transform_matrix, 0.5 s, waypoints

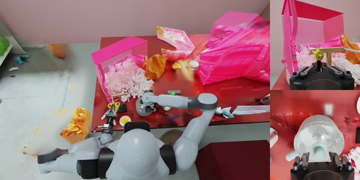R 509 -111 140, 42 0 -91, 0 100 0, 56. L 476 155 197, 99 -16 0, -16 -99 0, 11. Camera -115 19 1256, 56 -4 -83, -6 -100 0
right matrix: -0.908 0.000 0.419 0.509 0.001 1.000 0.003 -0.111 -0.419 0.003 -0.908 0.140; gripper: 0.056
left matrix: 0.001 -0.162 0.987 0.476 -0.001 -0.987 -0.162 0.155 1.000 -0.001 -0.001 0.197; gripper: 0.011

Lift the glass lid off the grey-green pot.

right matrix: -0.910 0.000 0.416 0.513 0.002 1.000 0.004 -0.111 -0.416 0.005 -0.910 0.135; gripper: 0.014
left matrix: -0.001 -0.174 0.985 0.476 -0.002 -0.985 -0.174 0.155 1.000 -0.002 0.000 0.197; gripper: 0.000
